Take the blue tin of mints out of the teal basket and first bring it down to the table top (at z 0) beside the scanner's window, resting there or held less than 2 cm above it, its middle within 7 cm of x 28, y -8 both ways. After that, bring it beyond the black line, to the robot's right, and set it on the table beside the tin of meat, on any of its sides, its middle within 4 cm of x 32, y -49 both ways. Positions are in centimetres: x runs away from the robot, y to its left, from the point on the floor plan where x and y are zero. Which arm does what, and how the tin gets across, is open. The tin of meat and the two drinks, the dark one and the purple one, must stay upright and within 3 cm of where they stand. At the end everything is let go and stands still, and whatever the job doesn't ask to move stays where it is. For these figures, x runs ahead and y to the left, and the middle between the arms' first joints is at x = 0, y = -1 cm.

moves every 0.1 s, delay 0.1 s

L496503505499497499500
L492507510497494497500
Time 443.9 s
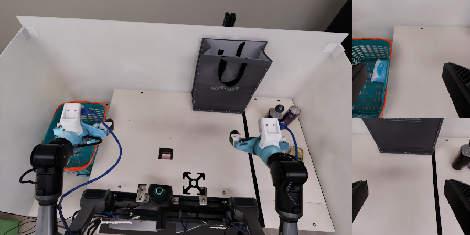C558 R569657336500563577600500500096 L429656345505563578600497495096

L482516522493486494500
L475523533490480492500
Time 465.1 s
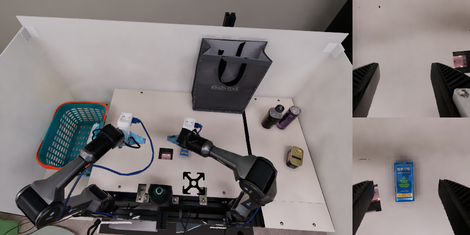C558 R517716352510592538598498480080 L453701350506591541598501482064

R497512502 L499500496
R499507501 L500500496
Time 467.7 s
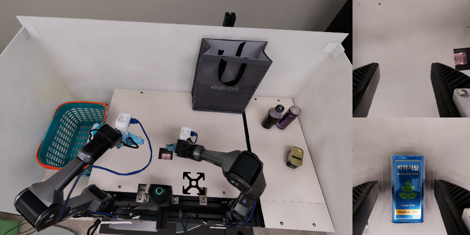C558 R515734352509592539599497484067 L452701349507592539598500481064

R502500502
R502500502
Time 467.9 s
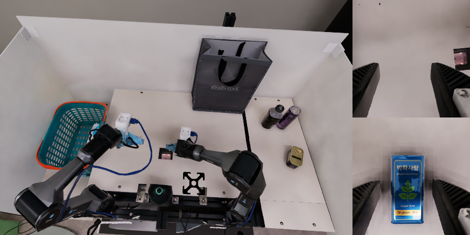C558 R515734352509592539599497484065 L452701349507592539598500481064

R502500502
R502499502500501500460
R502500502500501500460
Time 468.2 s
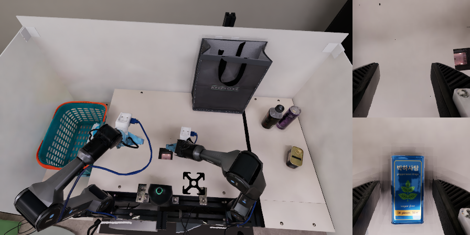C558 R515734352509592539599497484058 L452701349507592540598500481064

R502500502500501500460
R502500502500501500462
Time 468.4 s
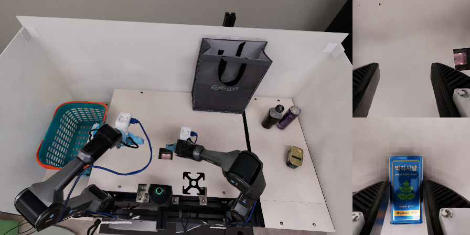C558 R515734352509592539599497484040 L452701349507592540598500481064

R502500502500501500462
R502500502500501500462
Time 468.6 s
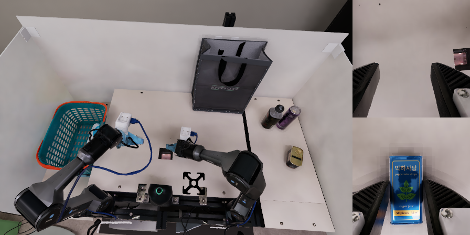C558 R515734352509592539599497484040 L452701349507592540598500481064

R502493502
R501486502
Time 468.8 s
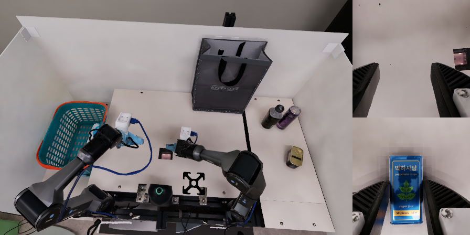C558 R516734352509592539599497484040 L452701349507592540598500481064

R503471501
R505456501
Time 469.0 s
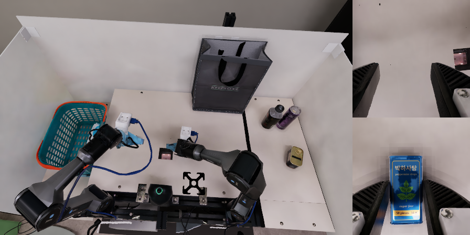C558 R516734352510592539599496484040 L452701349507592540598500481064

R512454501
R518459501
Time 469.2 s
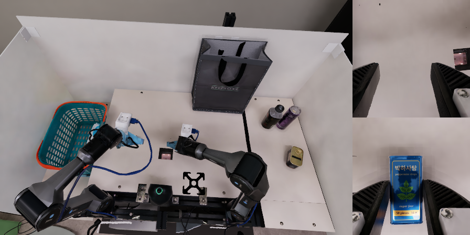C558 R517727353510591539599496484040 L452701349507592540598500481064

R518472500
R514481500
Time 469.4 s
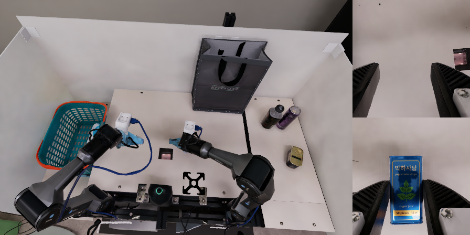C558 R520722353510591539599496484040 L452701349507592540598500481064

R507488499
R502492498
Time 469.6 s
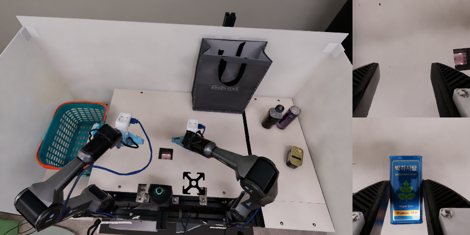C558 R523719354510591539599496484040 L452701349507592540598500481064

R500494497
R500495497
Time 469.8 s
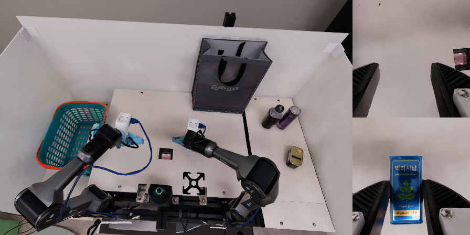C558 R523719354510591539599496484040 L452701349507592540598500481064

R500495497
R500495497
R500495497
R500495497
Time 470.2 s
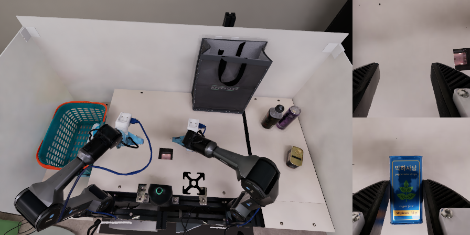C558 R523719354510591539599497484040 L452701349507592540598500481064

R500496498
R500497498
